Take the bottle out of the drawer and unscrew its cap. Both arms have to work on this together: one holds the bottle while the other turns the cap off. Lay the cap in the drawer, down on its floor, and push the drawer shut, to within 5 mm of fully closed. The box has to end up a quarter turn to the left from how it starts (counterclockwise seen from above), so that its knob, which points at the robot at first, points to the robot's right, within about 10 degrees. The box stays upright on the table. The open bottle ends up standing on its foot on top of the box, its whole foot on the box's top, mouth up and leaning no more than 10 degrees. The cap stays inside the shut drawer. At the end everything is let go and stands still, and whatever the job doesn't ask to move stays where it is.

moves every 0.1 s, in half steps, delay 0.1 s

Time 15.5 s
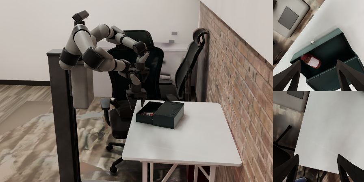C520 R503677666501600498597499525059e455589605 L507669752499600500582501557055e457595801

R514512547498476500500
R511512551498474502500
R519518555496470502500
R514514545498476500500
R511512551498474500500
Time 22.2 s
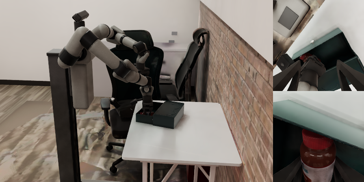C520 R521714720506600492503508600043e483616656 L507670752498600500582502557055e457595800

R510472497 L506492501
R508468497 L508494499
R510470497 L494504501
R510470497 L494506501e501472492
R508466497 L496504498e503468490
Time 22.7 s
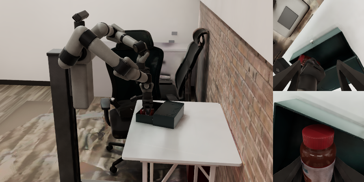C520 R520709719506600492502508600043e484613654 L507670752499600499582501557055e457592800

R508470499 L508492501
R510468499500508500490 L510492499
R508466497502512504490 L494506501
R510468499502510502490 L494506501e503472490
R510472497507518505490 Le503466488
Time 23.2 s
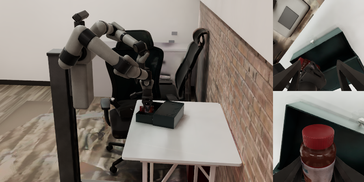C520 R520703719503600492507507600043e484610651 L506670752498600499582502557055e457588799

R502472496509528513490 L508492501
R503472492512536517490 L510492499
R501478492512536517490 L492506501
R499480492512534517490 L492506503e501476488
R495480494512534517490 L498502502e503472488
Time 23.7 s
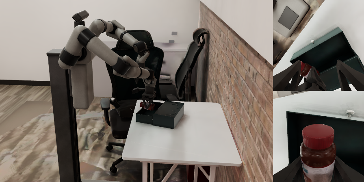C520 R520698718491600502530501595043e483609646 L507670752499600499582501557055e458585797

R497478494512534517490 L507492493500502498500
R497480494514534517490 L511492483500504498500
R499482494514530517490 L498502476500506502500
R499484494516526517490 L498502474500508502500
R502486498513520513490 L500500480500506502500e516478478
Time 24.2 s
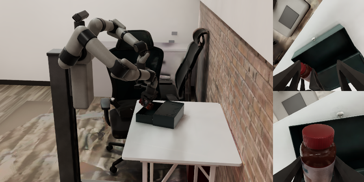C520 R517694717477596518556497583043e481612638 L508669748500600499584501554055e460583795

R502486498515520513490 L500500480502506502500e518472474
R502486502517522514490 L502498478502506502500
R504486500515518511490 L504498478500508500500
R504488498515516513490 L498502482502506502500
R502484500519518514490 L499502484504506502500e516478476
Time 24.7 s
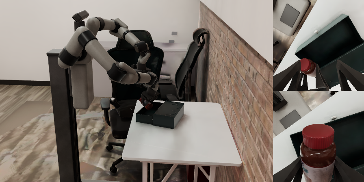C520 R517693716471590532567495574043e478614634 L510668742500600498587501549055e464581791

R504488498517518512490 L498502482502506502500e516474474
R500490498517516512490 L502500482502506502500
R500486504523516514490 L504502482502506500500
R504484502519514510490 L497504484502506502500
R502490498519514512490 L497504486502504502500e514478477
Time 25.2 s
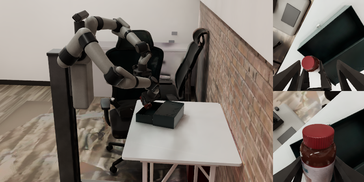C520 R516691716466580549578494563043e475618629 L511667735500600498590501545055e468580787

R502486502523514514490 L500504482502506502500e517476470
R504488500521512510490 L503502486504506500500
R504490498519514510490 L501504484502506502500
R506488497523516514490 L501506486504504502500
R506488497521512512490 L499506490504504502500
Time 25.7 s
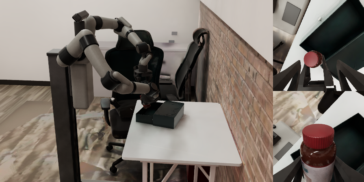C520 R515689717465566566584493553043e471623626 L512667729500600498592501540055e472578783

R504494496519512510490 L499506486504504502500e514482475
R504490498523514512490 L501506486504504502500e515480470
R506490495521512510490 L503504488504506500500
R505494493519512510490 L503506490
R506490497521512510490 L501508492504504502500
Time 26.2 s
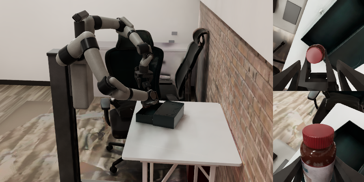C520 R514689716465550579590493543043e467628624 L513667723500600498593501536055e475577778

R508490497523512510490 L501510492504504502500
R506494495513506507490 L500508500
R506494495511506507490 L500506504e504482482
R506488497515506507490 L500508502506502501500e506482477
R508488495517508507490 L500506496
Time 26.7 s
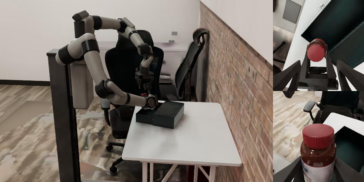C520 R515687716469535589594495535043e464633624 L514667719499600498594501534055e478578775

R502496496515506507490 L502506496
R504494496512506505490 L500508504504502502500
R508492495510506503490 L501510506
R508490497510504503490 L501508506
R508490495510504503490 L501508506
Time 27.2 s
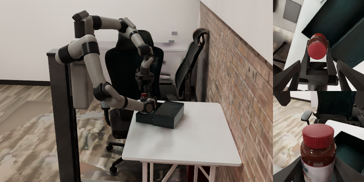C520 R514687716471525592595497531043e462637624 L514667715500600498595501532055e480578772

R506492495511504505490 L501508506504502502500e503484484
R506490497512504503490 L499508506e502482482
R508492497510506503490 L497506506
R506490499510504503490 L498506504
R506490499508504501490 L499508508
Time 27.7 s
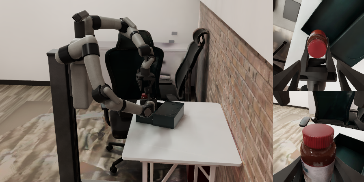C520 R514687716474517595596499527043e460640625 L515668713500600498595501530055e481577770

R508490497508504501490 L499508510504502502500
R508490497510504503490 L499508510
R510490495510506503490 L501508508
R508490497510504503490 L501510506
R508490497510504501490 L501508508506502499500
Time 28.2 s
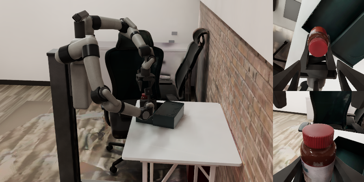C520 R514687715476510597597500524043e458641625 L515668711499600497596502529055e481577769

R508490497506502499490 L499508512e499484486
R506490499 L499508516
R508490499 L500506518506498501500
R508492497 L499506516
R508490499 L498506518
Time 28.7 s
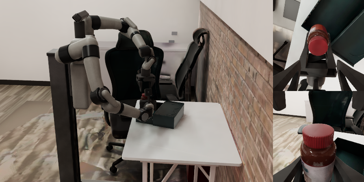C520 R514687715477508597597500523043e458642626 L515668710499600498596501528055e482577767

R506492499 L499504514
R504496500 L501502506
hold
hold
hold
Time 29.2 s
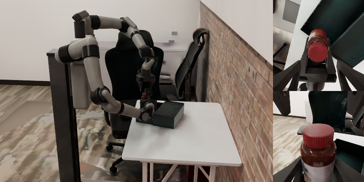C520 R514686715477507597597500523043e458643626 L515669712499600500596501529055e482576767

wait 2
L498512500
L498522500
L498528502
L498522502
L500520502
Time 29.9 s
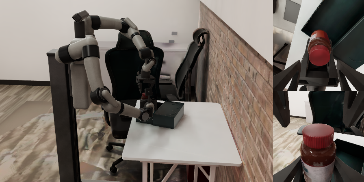C520 R514686715477507597597500523043e458643626 L514672712498600499596502529055e483577766

L504520500
L502524502
L502516502
L504508502502502496460
L506504501500502496460
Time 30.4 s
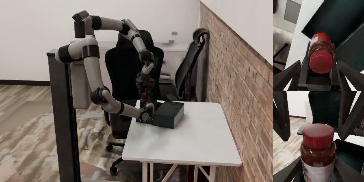C520 R515686715477507597597500523043e458643626 L514675712498600499596502529041e483579766

L504502502500502498460
L500502502500500498467e500494496
L500502502500500498467
L498502502502500500467
L498500502502458502490
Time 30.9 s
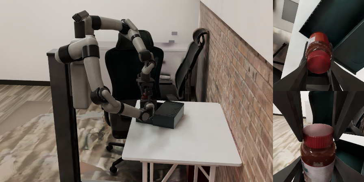C520 R515686715477507597597500523043e458643626 L515675712500600499596501529033e483578766

L498500502500414502490
L498502502498396502490
L500498500500390500490
L500496504502386500490
L500492504502388500490e472490541
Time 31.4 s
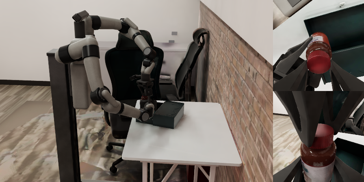C520 R514687715477508597597500523043e458642626 L515676712500600499552501586033e481577769

L500492502500394500490e470502547
L496496500498396502490
L496498502498396502490
L494496501500398502490
L496496498500398500490
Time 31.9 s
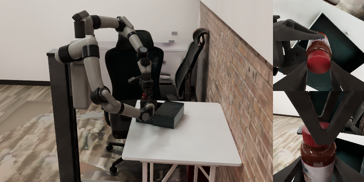C520 R515686715478507597597500522043e458642626 L516675712500600500460501591033e475576777

R496498502 L494498499500398502490e507530509
L494494499498440502490e503524510
L492488497498482502490
L494476497
L494468497
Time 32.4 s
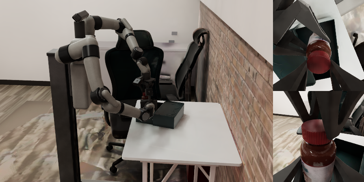C520 R515686715478507597597500522043e458642626 L516673713501600500418501557033e475579779

L495462494
R500504498 L498474496
R500504496 L500490504
R500504496 L498496504
R500504496 L498496504
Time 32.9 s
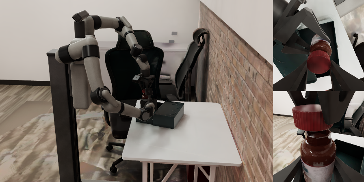C520 R515685715477507597597499523043e458642626 L515669711501600499419501558033e474576779

R502504496 L498496504
R500502498 L498496504
L500498504
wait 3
R505500491500508502490 L505500512500508500490
R511500483500514502490 L510502523500514500490
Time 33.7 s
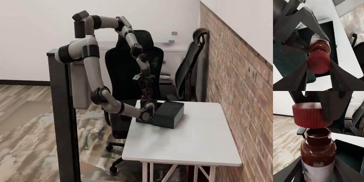C520 R515685715479507597598500522043e457642625 L514668712499600498420500560033e473576780

R508502481500514500490 L514502525502512500490
R507502483500514500490 L517502529502512498490
R509500483500516500490 L514502527500518498490
R510498481502516500490 L517502533502518498490
R510500479502516500490 L519504536502516498490
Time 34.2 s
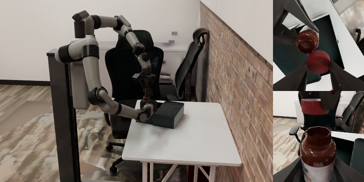C520 R518686711490507599600500510043e455641621 L517668717499600498428501569033e470575782

R507500485502514500490 L512502525502512498490
R509498485500514500490 L512504527502512498490
R511496483500516500490 L512504527500516500490
R510498479500516500490 L517506533502518500490
R508502477500516500490 L517504533502516498490
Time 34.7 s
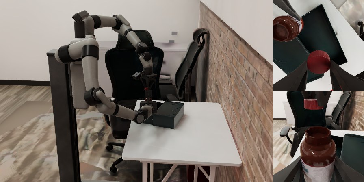C520 R521686705505507600600500495043e451640617 L520669724499600499439500579033e468574784

R507500485502514500490 L512504523500512498490
R507496485502514500490 L510506525500514498490
R511496483502516500490 L514506527500516498490
R510498479500516500490 L517506529500516498490
R510500479500516500490 L517506529500518498490
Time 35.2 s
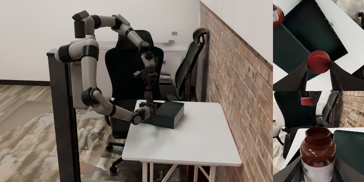C520 R523686701518507598598500482043e448640614 L522669730499600500450500586033e467574785

R507498485502514498490 L512506521500514498490
R507498485502514498490 L512506521498514498490
R508498481500516500490 L512508521498518500490
R512496477500518500490 L517510529500518500490
R512498477500518500490 L515510529500518498490e503518508
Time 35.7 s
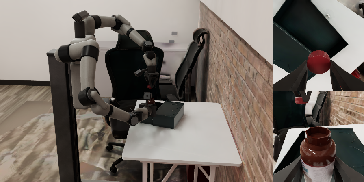C520 R525686697529507595596500470043e445639612 L525670736499600500461500592033e467575786

R505502488500512500490 L509508515498512498490e501514508
R507500483502514500490 L503518514498512500490
R510496479502518500490 L503526514498520500490
R514496473500522500490 L506530520500522500490
R512496479500516498490 L507522507498518500490
